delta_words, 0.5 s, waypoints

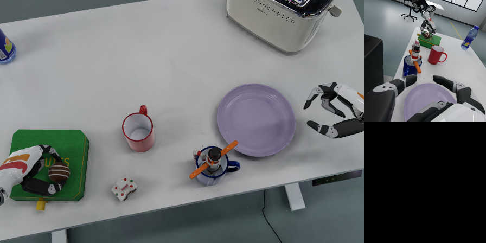R 251 724 304, -95 24 -17, -24 -27 93, 24, tips -8 108 204, -9 156 208, -16 119 145, -37 124 145, -55 128 144. L -282 873 224, 63 78 -5, -13 17 98, 46, tips -16 111 185, -12 184 187, 1 134 131, 21 141 129, 39 150 128. Camera 948, 0 93 37, 100 0 0

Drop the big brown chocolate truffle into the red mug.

R right 0 open 5t500501500i500499499m500500500 L right 2 up 25 away 1 tipaway 0 close 46
